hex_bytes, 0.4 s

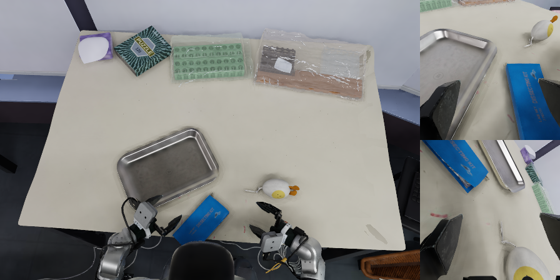R 134 1002 202, -75 31 58, 19 -74 64, 81. L -120 969 220, 69 33 64, 71 -12 -70, 81. Camera 1072, 0 91 41, 100 0 0

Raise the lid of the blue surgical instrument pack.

8967B292B8288EB4980008699198578077DD8C6000
